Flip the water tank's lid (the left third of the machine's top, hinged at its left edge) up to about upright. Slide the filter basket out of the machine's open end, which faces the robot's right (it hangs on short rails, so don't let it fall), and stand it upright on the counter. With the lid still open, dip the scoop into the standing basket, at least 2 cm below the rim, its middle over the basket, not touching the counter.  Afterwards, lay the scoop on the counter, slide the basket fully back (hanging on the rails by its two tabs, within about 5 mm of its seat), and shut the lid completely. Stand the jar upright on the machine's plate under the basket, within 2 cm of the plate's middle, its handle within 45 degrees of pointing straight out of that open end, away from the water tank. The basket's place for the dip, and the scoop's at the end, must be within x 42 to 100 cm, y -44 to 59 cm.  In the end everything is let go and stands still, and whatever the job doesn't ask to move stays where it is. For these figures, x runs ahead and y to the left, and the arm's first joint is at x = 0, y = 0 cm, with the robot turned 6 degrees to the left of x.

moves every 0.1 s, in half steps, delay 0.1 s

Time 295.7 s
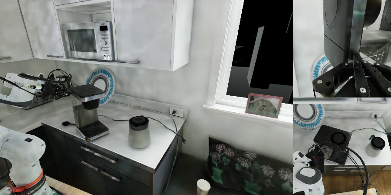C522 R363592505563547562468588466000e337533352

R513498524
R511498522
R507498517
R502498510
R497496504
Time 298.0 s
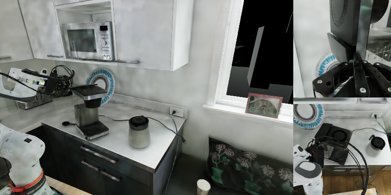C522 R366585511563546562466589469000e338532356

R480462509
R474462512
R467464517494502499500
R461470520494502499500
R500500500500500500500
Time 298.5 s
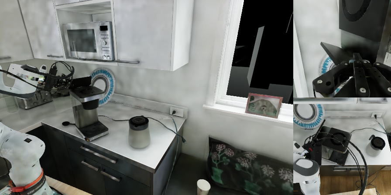C522 R365580515563546563466589469000e339531358

R500500500
R507508493
R503508490
R500508490
R498508490
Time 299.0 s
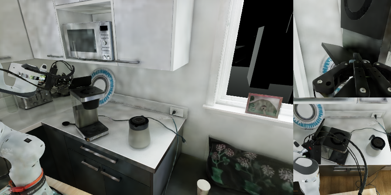C522 R365579516563545563466589470000e339531359

R498508490
R492508487
R487508482
R481508479
R478508474
R474508472
R474506472
R478504472
R480502473
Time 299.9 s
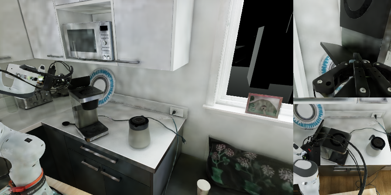C522 R362580514562545564467589469000e339531358

R480500471
R478498472
R478496472
R480494473
R484494473
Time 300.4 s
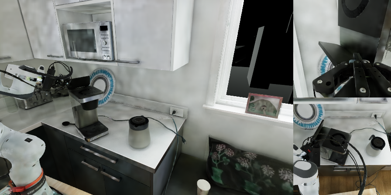C522 R361581514561546564467589468000e339531357

R484494473
R487494476
R491494482
R497498491
R502500498
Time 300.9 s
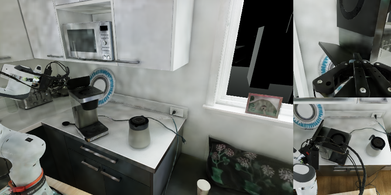C522 R359580510563545563466589470000e338532354

R504502503
R503502505
R501502506
R501502506
R501502506
R501502506
R501500506
R501500506
R501498506
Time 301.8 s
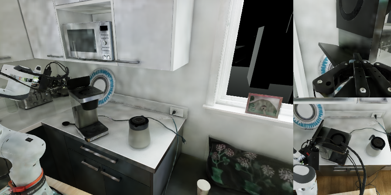C522 R359581510563546563466589469000e338533354

R499496506
R499494506
R497494504
R499496504
hold
hold
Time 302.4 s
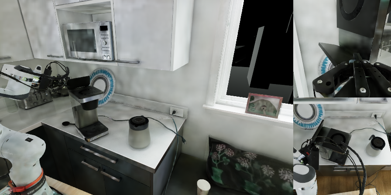C522 R359580510563546563466589469000e338532354

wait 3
R497492504
R495486507498500500500
R492480513496502499500
R492478515494504499500
R487484520494504499500
R478488525
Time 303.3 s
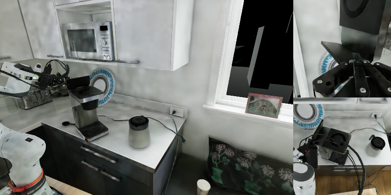C522 R359577513563546562466589468000e339531356

R479494521
R481498515
R477500492
R470502473
R464506454503504496500
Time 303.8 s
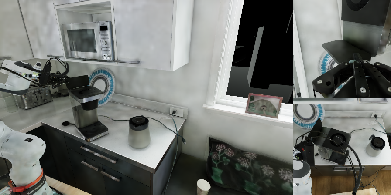C522 R355577515563547562466588467000e339531359

R461508439505504495500
R480530430515506484500
R505552424526508474500
R530570422536510465500
R548578424540510460500
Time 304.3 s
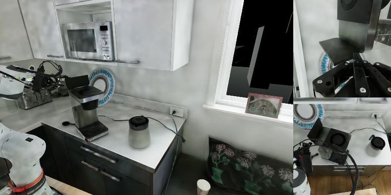C522 R351582508567538564474593473000e335533354

R543554442533506469500
R544550448533502469500
R545546454537500467500
R547556459542496464500
R551566459542494460500
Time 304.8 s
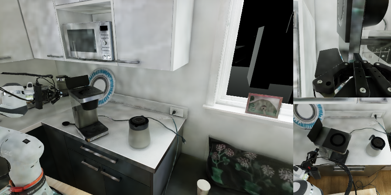C522 R357595501573511567493599491000e324540350

R544544466533496471500
R541534470533494471500
R534520477532494473500
R532522478532492473500
R525514484525494480500
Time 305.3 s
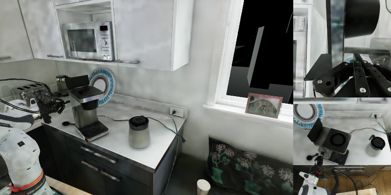C522 R363605497572488569509599507000e312546354

R524510485521492481500
R520504489521492483500
R518504489521492483500
R518506489519492483500
R516504488517492484500
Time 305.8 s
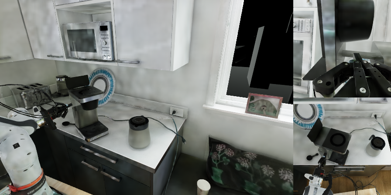C522 R366610495569477568517597515000e305549359

R516502490517492484500
R514500490517492484500
R513498492516492486500
R511494494514494488500
R507488495511494492500
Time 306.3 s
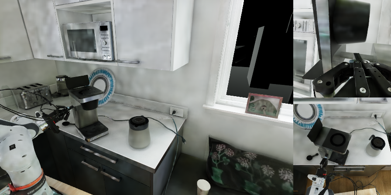C522 R368613494567470568522595520000e300552363

R503486496509494493500e490512499
R501484496509494495500
R501486496507494495500
R501486496507494495500
R501490496505494495500
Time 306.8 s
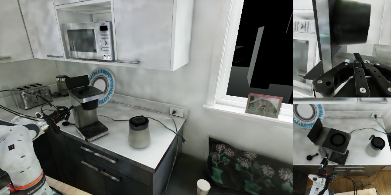C522 R368612494566468568523595522000e298554364

R503494496505496497500
R503496496
R503498496
hold
hold
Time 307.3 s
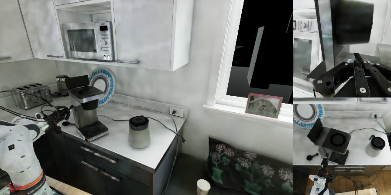C522 R369611494564465568524594525000e298554364

hold
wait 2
R508496515498490500500
R518490531498482500500
R532486541500478502500
R546486543499480504500
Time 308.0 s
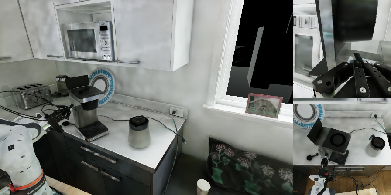C522 R369609497557464573524593527000e297555365

R550486542497486506500
R551486540497490506500
R543486537497496506500
R537486534
R528486530e486512528
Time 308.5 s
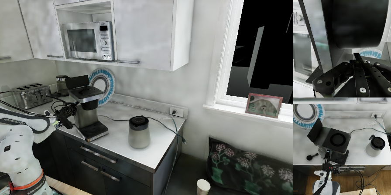C522 R377606503552464578521593529000e296555372

R522488528e487514522
R520490517
R517492509497504504500
R519494497497506504500
R524496489499510504500
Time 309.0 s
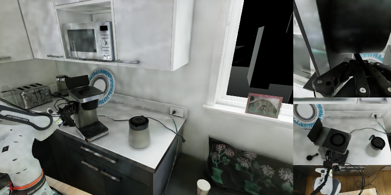C522 R379605505552465578521594529000e295555375

R526496486499510504500
R527496480499512504500
R530496478499512504500
R526498478499512504500e488516484
R522498477499512504500e489518480
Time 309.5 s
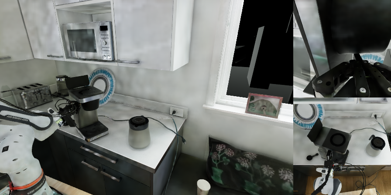C522 R382605504554465577521594528000e294556375

R520498477500512502500
R513496480500510502500
R508498485500508502500
R506498489498508502500
R505500491498506502500
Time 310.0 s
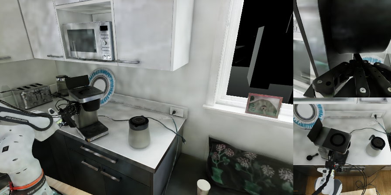C522 R384604502555465575522593528000e293558374

R505500491498506502500
R505500491498506502500
R503498490498506502500
R501498494
R501498496
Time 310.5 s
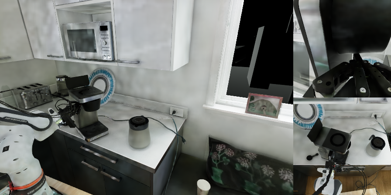C522 R384604501558466574522594527000e293558373

hold
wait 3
R504502499
R507502493
R507502495
R505500495
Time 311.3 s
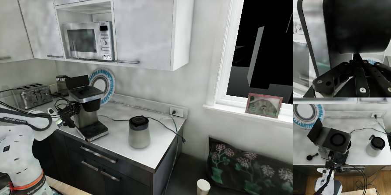C522 R385604500558466574522594526000e293558372

R502500498
hold
hold
hold
hold
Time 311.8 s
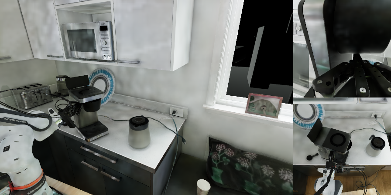C522 R386604500558466574522594526000e293558371

hold
R482510499500508502500
R464518497500516502500
R440526481498524502500
R422532470495526503500
R424530466495524503500
R433520464494524511500
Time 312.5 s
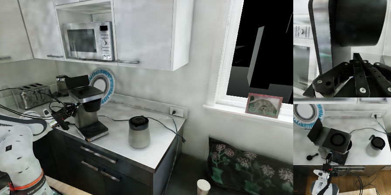C522 R377608495568468566523595523000e295558364

R443510463493524517500
R460492470494524529500
R475482476494524542500
R487476482493522549500
R492480485492522553500
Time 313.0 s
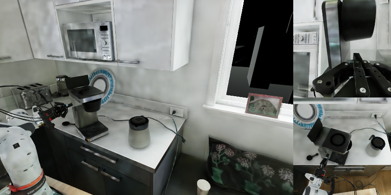C522 R369604489579481558508597522000e304554352

R494484487492520555514
R492484489490520555500
R493480493490518553500
R496474497490518553495
R498470502492516553493
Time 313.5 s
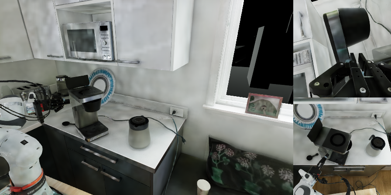C522 R367598486586510549477595522012e319545345

R500468502492516553495
R502468502492516553500
R502466502490516553500
R508464503490518553500
R514464502490518553500
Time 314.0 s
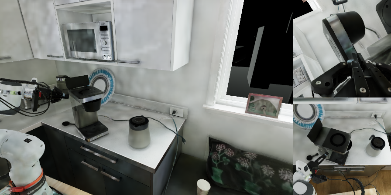C522 R368590487581539543448581525006e329542342

R518464503488518553500
R520466503488518553500
R524468504488518553506
R526468504488518553506
R532472505486516552506
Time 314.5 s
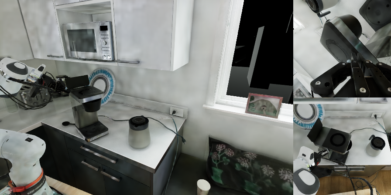C522 R372581487567565536426560531012e336538343

R536474505486516552500
R538476506486516554500
R540478506486514554500
R546484505488514555500
R552490502488514555500
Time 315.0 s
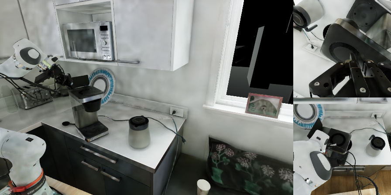C522 R381575487545584530414533538014e343534347

R557496500488512555506
R557500498488512555506
R561508497488512555505
R563514495487510557500
R568522492489510557500
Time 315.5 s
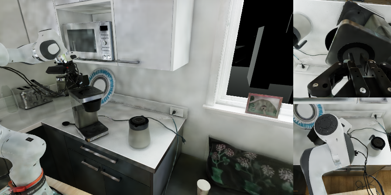C522 R394575485518595527411503546020e349531353

R572526491489510557500
R574532489490510553500
R569534488491508549500
R554528492490504539500
R543526494491502533500
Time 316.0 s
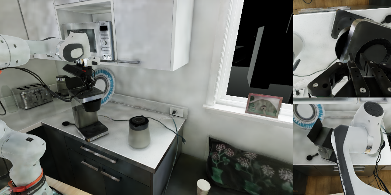C522 R409580482489596526419476554020e356528360

R533522495492502527500
R527520494492500523500
R523516493493500519500
R519514493494498515500
R517510493494498513500
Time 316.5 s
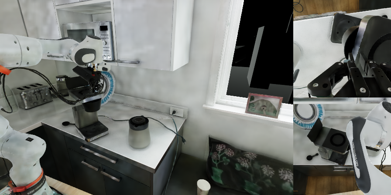C522 R415584481479594526424467556020e360527365

R515510494494498513500
R513510494494498513500
R513510494494498513500
R513510494494498513500
R509506495493496509500
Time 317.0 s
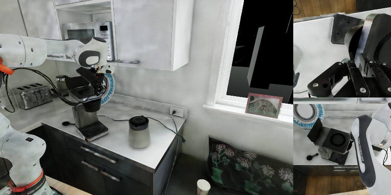C522 R418586480474593526426464557020e361526367

R505502497493496507500
R500500498493496507500
R498500498495496507500
R498500498495496505500
R498500498495496505500
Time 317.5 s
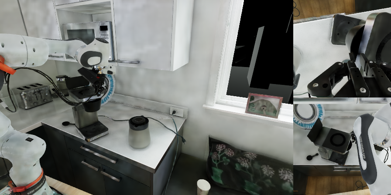C522 R418586480473593526427463557020e362526368

R500500498495496503500
hold
hold
hold
hold
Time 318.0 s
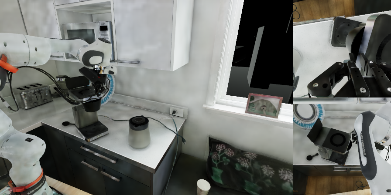C522 R418586480471593523426463557020e362526370

hold
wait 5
R492512501499500504500
R488524502501500506500
R483536506501500508500
R483548506501498508500
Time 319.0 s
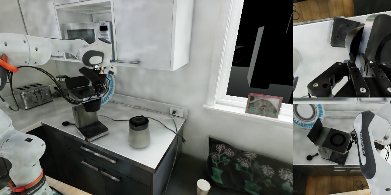C522 R417587480469592523427462557020e362526371

R487552506501498508500
R493550507
R501548508
R507544509
R507542509
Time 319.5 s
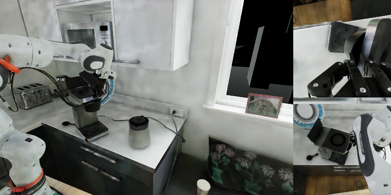C522 R414594480465591521428459556020e363526372

R507540509
R507532507
R507530509
R505530509
R505528509
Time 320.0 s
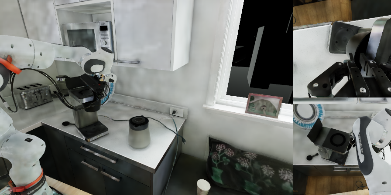C522 R414597480465591521428459556020e363526372

R502528512501502494500
R498528514499502492500
R498524514499502492500
R500522512499502492500
R505520509499504494500
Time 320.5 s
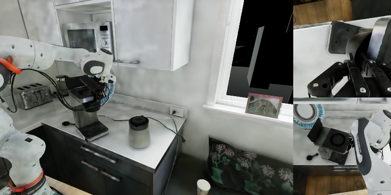C522 R413599481465591521427460555020e363525373

R507518507499504494500
R507518507499504494500
R507518507499504494480
R503516505499504496480
R502512502497504495482
R502506500498502498491
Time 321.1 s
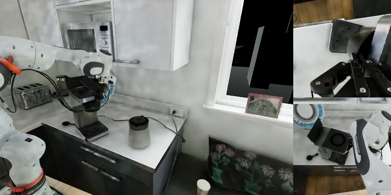C522 R414601482467592521427461556005e363525373

R502502500498500498495
R502502500500500500495
R502502500500500500495
hold
hold
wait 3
